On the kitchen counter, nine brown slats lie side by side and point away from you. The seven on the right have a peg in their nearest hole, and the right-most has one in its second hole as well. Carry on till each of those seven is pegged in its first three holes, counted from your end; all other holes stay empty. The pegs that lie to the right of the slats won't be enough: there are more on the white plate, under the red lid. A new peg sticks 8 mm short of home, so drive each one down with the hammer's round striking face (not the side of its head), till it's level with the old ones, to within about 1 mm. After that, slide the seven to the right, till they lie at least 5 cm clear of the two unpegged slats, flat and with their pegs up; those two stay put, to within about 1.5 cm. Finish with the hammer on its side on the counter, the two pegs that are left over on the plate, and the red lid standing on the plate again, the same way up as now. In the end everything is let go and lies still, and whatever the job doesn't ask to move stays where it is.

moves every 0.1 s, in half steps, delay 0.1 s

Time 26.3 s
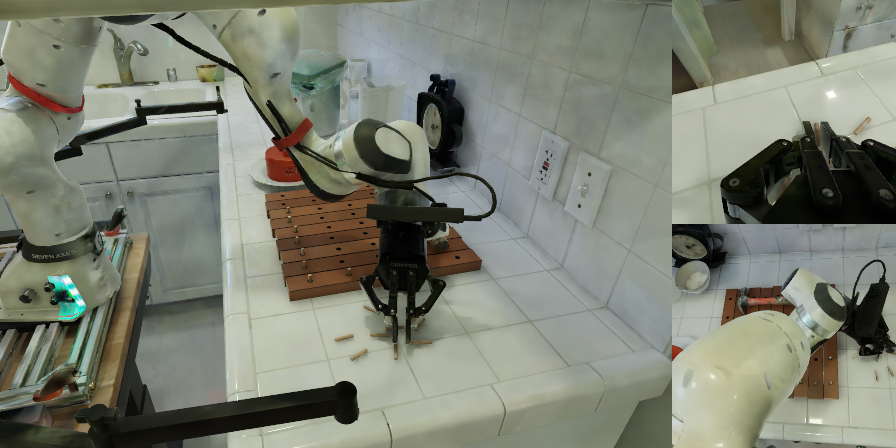C530 R524617367496562422400501506014e433504424

R490502500
R493502501
hold
hold
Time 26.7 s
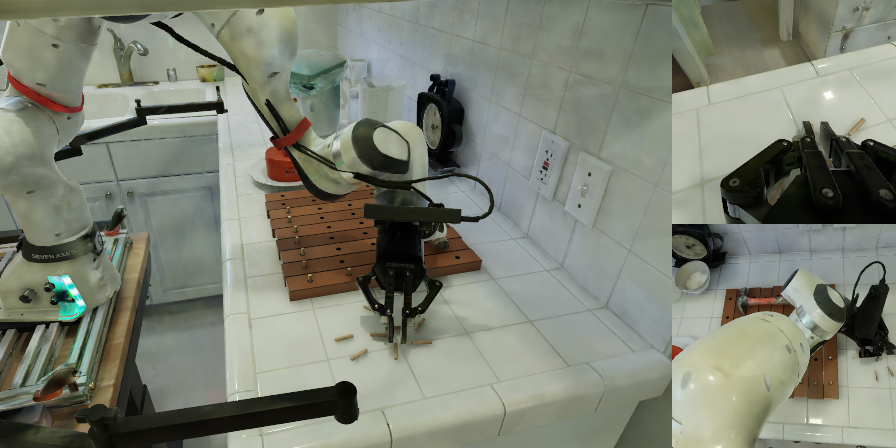C530 R523617367495562421400500507014e433503424

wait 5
R500506500
R499512498
R499512498
R500516500
R502520499
R504520499
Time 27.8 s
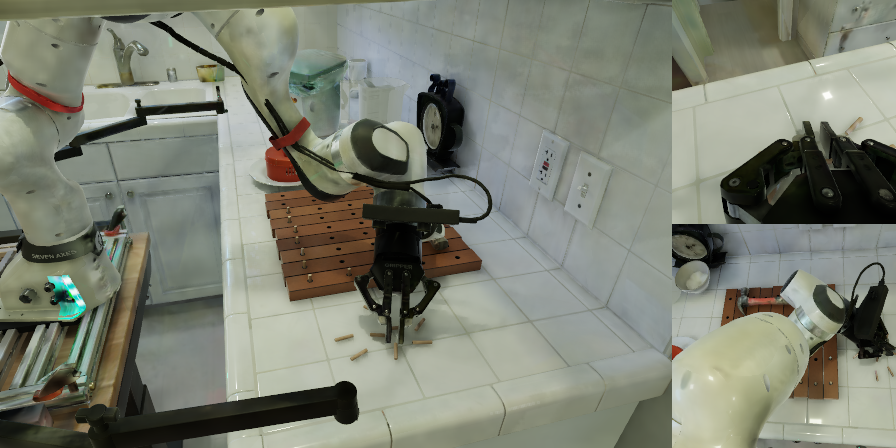C530 R522618367494562421400499507014e433503424

R506520498
R507518499
R509518498
R509518498
R509516498
R510516497
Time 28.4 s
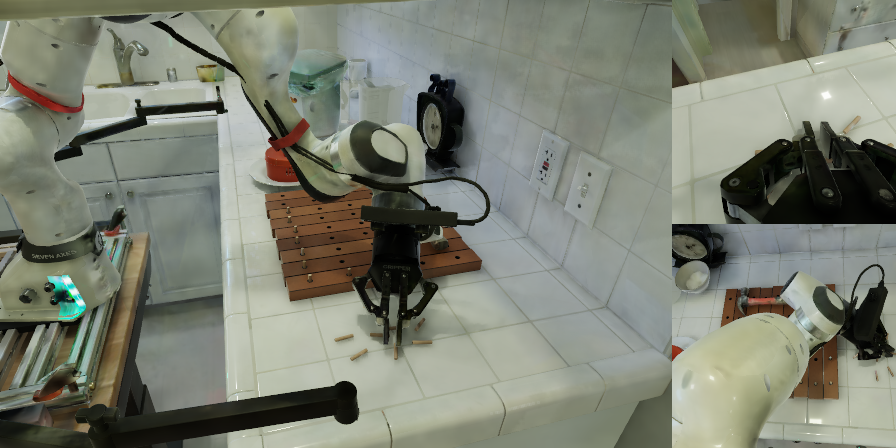C530 R521618367494562421400499507014e433503424

R512512498
R514506499
R513502497
R510502497
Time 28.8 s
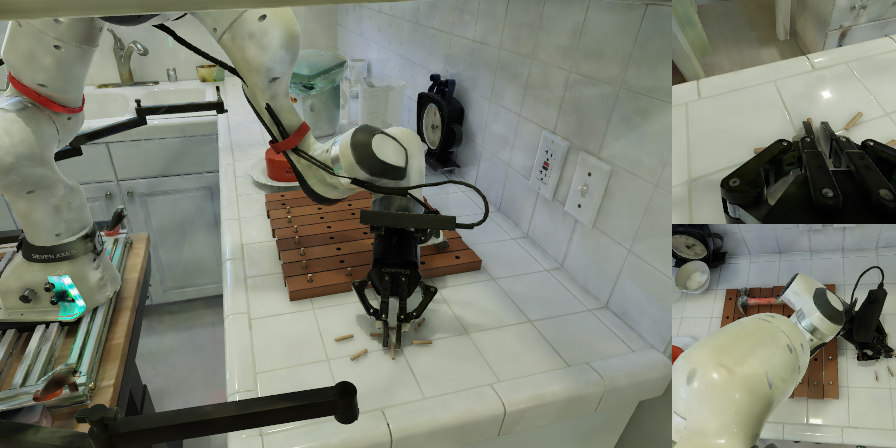C530 R521620368493562422400499508014e433504424

R507502497
R505502496
R502502496
hold
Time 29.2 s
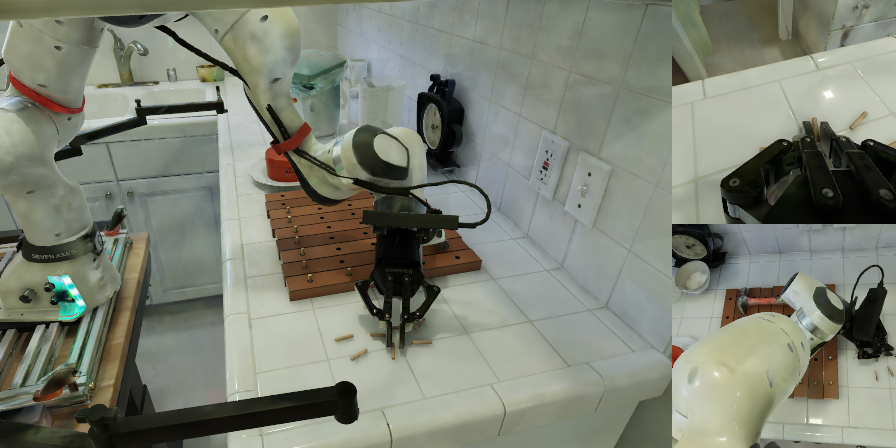C530 R522620368495562421400500507014e434504424

hold
hold
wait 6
R497502500501502502486
R497502500501502502486
